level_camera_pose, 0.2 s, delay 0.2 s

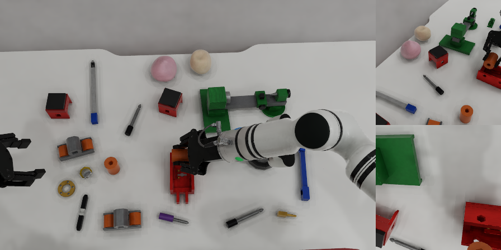R -15 723 291, -65 74 18, 2 26 -97, 28. L -274 608 238, 57 75 35, 53 -1 -85, 60. Camera 796, 0 90 45, 100 0 0
R496681323435574518502526403028 L431652310557575535553499415060

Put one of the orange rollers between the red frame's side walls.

R497683323436574518501525403000
